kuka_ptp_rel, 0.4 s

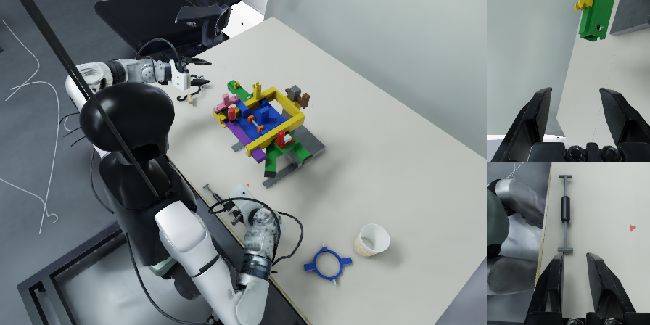R joints -6 -62 9 -36 17 25 64, 166 -101 42, 0 69 -72, 100 3 3, 20. L joints -38 106 -52 7 -26 -36 2, 341 252 188, 88 -42 -24, -35 -22 -91, 49. Camera -35 -357 824, 34 40 -85, 76 -65 0

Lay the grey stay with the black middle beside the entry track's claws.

R: PTP_REL {A1 -0.43, A2 -0.08, A3 0.71, A4 -0.18, A5 0.08, A6 0.33, A7 -0.33}
R: GRIP(18.5)
L: PTP_REL {A1 1.64, A2 12.76, A3 -3.95, A4 -10.66, A5 -30.50, A6 10.76, A7 -13.33}
L: GRIP(50.0)
